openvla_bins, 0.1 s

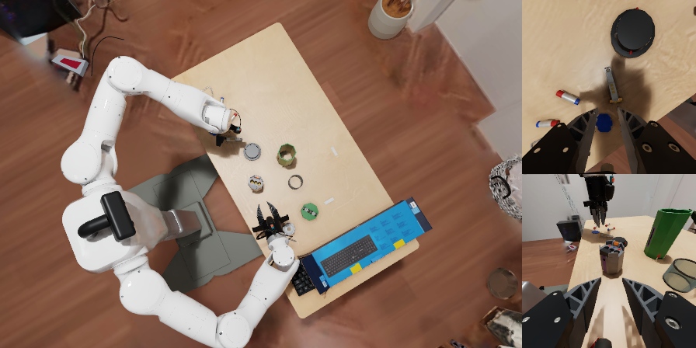R 11 132 1332, -30 -73 61, 94 -35 5, 36. L -153 -174 1387, 2 9 100, -22 97 -8, 29. Camera 1407, 0 -14 -99

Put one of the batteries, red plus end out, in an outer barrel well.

128 128 128 128 128 128 106 124 125 128 130 126 143 90
